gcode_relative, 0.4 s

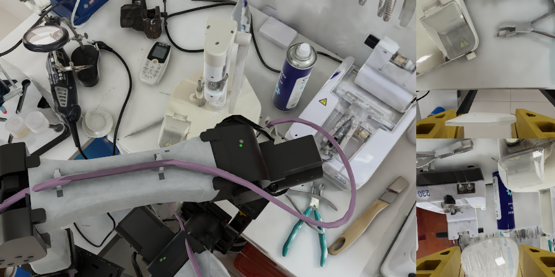R 227 -15 146, 88 -20 -42, 25 97 7, 46. L 242 -20 166, 25 3 -97, -26 -96 -9, 48. Camera 46 -47 831, 35 15 -92, 41 -91 0

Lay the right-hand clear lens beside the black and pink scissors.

T1 G91 G1 X0.1 Y-1.6 Z0.9 A-0.5 B-0.3 C0.0 S46.0
T2 G91 G1 X0.4 Y0.4 Z-0.6 A0.4 B0.0 C0.0 S44.9
